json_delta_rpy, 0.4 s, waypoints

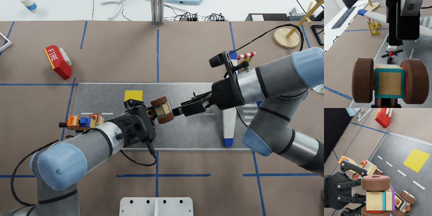R 392 -76 233, -6 78 -62, 54 -50 -68, 64. L 399 10 177, 55 -50 -67, -83 -39 -40, 31. Camera 226 -18 691, 35 -1 -94, -1 -100 1

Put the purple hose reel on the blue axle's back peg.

{"right": {"position": {"x": 5.8, "y": 47.0, "z": -26.8}, "rotation": {"roll": -0.4, "pitch": -0.2, "yaw": 0.0}, "grip": 0.74}, "left": {"position": {"x": 0.0, "y": -2.0, "z": -0.1}, "rotation": {"roll": -0.2, "pitch": -0.5, "yaw": 0.1}, "grip": 0.00}}
